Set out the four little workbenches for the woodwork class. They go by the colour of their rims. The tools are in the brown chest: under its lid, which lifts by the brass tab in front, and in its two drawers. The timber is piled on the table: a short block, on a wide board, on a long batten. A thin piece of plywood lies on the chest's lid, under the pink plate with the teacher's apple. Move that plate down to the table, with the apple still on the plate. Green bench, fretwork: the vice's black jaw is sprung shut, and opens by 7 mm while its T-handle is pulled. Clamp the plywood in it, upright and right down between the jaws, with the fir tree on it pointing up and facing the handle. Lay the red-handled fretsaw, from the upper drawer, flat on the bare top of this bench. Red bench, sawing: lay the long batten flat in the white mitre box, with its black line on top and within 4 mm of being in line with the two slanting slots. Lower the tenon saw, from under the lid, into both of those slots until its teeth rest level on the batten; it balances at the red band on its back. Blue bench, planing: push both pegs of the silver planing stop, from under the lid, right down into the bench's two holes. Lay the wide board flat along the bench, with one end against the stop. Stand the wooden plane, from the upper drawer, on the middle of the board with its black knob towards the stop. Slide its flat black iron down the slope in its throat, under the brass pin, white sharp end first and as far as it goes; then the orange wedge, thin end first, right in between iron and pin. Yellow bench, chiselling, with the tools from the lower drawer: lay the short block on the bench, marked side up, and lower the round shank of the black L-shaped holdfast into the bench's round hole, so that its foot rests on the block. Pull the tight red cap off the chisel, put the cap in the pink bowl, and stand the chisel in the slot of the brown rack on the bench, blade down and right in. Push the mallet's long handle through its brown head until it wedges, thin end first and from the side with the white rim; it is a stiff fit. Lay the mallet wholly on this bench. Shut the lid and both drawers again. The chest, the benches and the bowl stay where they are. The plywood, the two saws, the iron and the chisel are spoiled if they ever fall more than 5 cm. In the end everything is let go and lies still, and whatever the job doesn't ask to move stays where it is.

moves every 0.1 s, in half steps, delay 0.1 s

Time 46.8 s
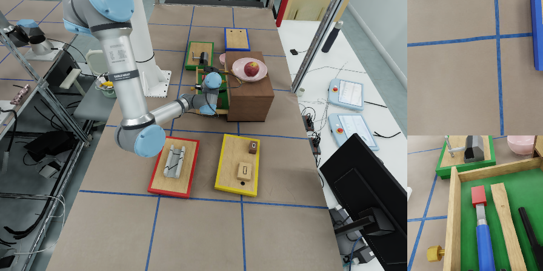C555 R498723490488577562598518497033 L527697740495599510488510401088

R506504494502492498500
R502502498
hold
hold
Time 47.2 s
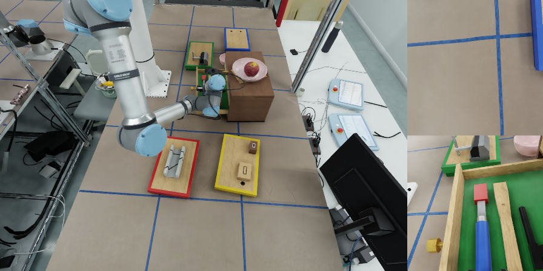C555 R499723488485577563598517502033 L527697740495599510488510401088

hold
R498504508
R497506518
R497510524
R494514530
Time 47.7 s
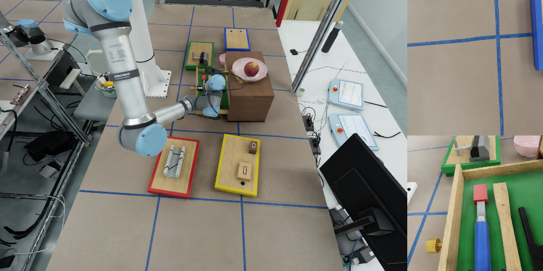C555 R500723489485577563599517503033 L527697740495599510488510401088

R494514530
R493516526
R493518524
R493518520
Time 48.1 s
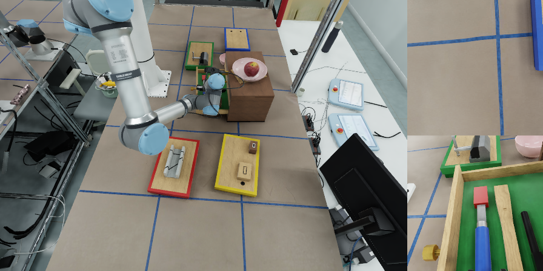C555 R499724492485577563599517503033 L527697740495599510488510401088

R493518518
R493514514
R495514514
R495512512
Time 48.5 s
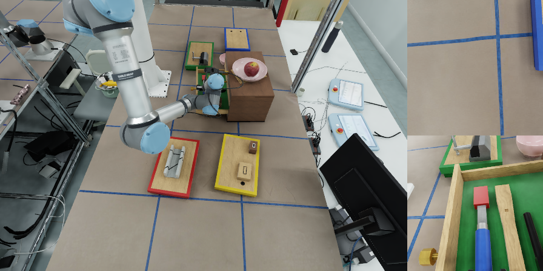C555 R499726494485577563599517502033 L527697740495599510488510401088

R495512512
R495512510
R495512510
R495512510
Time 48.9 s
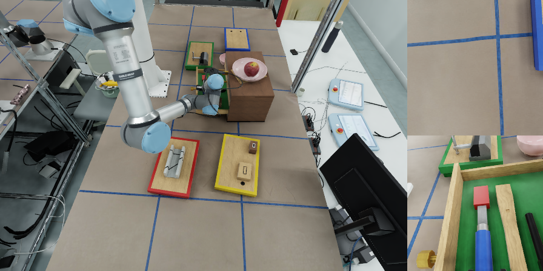C555 R499728495485577563599517502033 L527697740495599510488510401088

R495510510
R494510508
R496506506
R496506506
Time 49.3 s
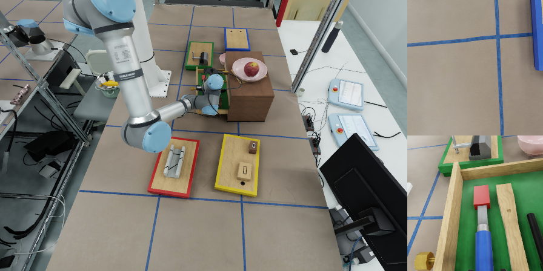C555 R498729496485577563599517502033 L527697740495599510488510401088

R496506506
R496506506
R496508508
R494508508
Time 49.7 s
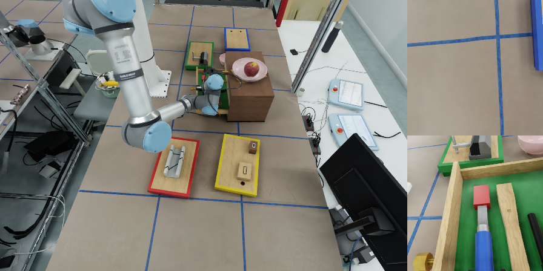C555 R498729497485577563599517502033 L527697740495599510488510401088

R494508508
R494508508
R496508506
R496506506
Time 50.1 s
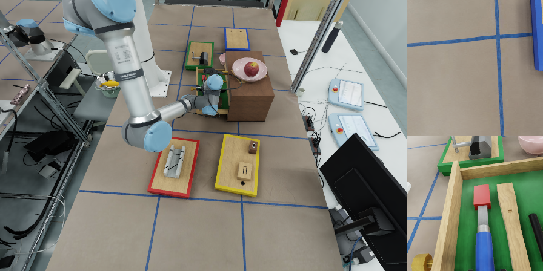C555 R498730498485577563599517502033 L527697740495599510488510401088

R496506504
R496504504
R496502504
R496502504
R496502502
hold
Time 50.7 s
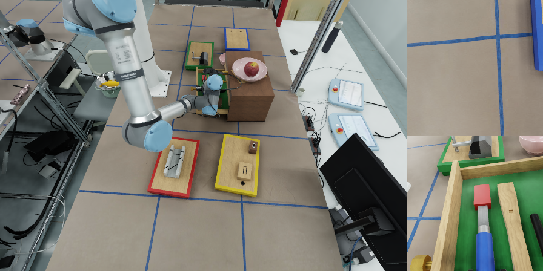C555 R498731498485577563599517502033 L527697740495599510488510401088

R498500500500500502467
R500500500500500502467
R500500500500500502467
hold
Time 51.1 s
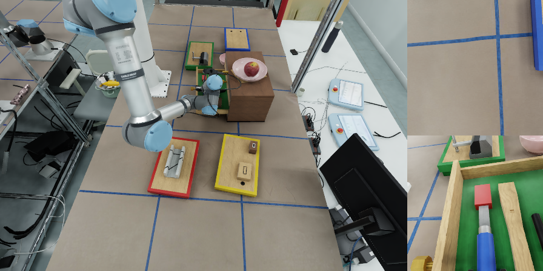C555 R497731498485577563598517502028 L527697740495599510488510401088

R502498498500500500478
R502498498500500500478
R504498498500500498478
R504498498
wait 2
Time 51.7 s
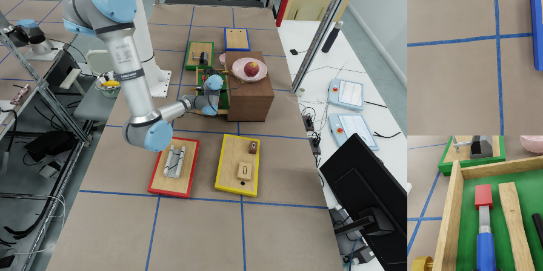C555 R497731498485577563598518502023 L527697740495599510488510401088

hold
R500490500
R498482500
R498470502
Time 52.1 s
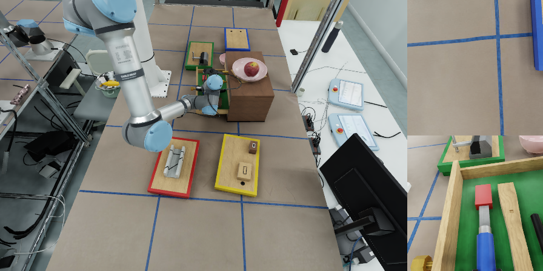C555 R498731498485577563599517502023 L527697740495599510488510401088

R498462502
R498466502
R498464500
R498462500
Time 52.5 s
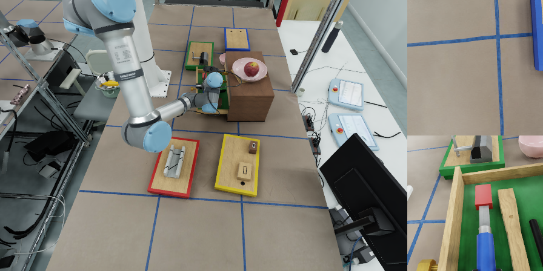C555 R498727498485577563599517502023 L527697740495599510488510401088

R498468500
R498466500
R498466500
R500474500
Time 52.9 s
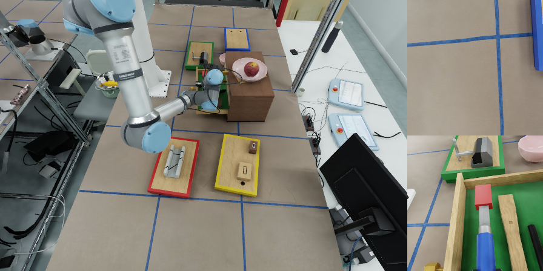C555 R498723498485577563599517502023 L527697740495599510488510401088

R500482500
R500490500
R498496500
hold
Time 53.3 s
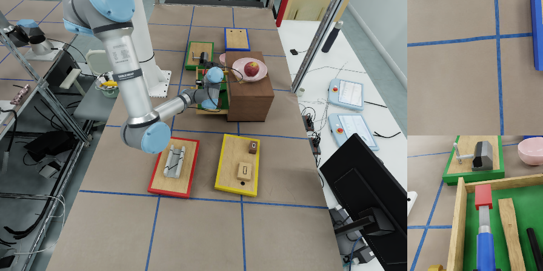C555 R498720498485577563599517502023 L527697740495599510488510401088

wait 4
R505468490
R510394465
R511322439
R507302434
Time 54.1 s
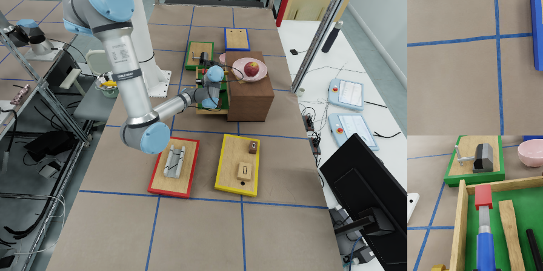C555 R498715497485577562598517502023 L527697740495599510488510401088

R501340446
R498394464
R497442480
R499472490
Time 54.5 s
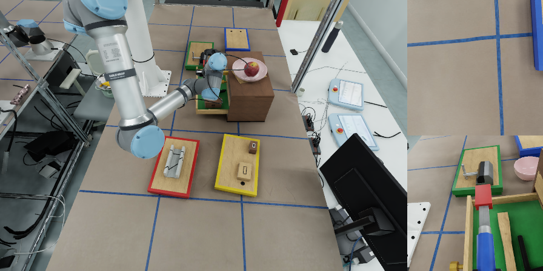C555 R499696490485577563598517502023 L527697740495599510488510401088

R500486494
R500494496
R500496498
hold
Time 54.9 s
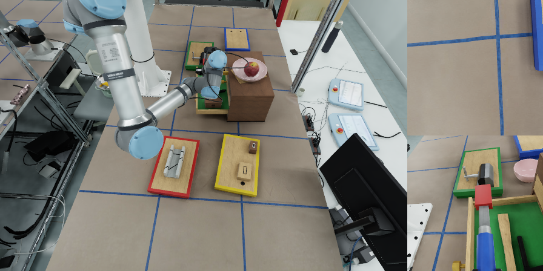C555 R498693489485577563598517502023 L527697740495599510488510401088

hold
hold
hold
L500500500500500500460
L500500500500500500460
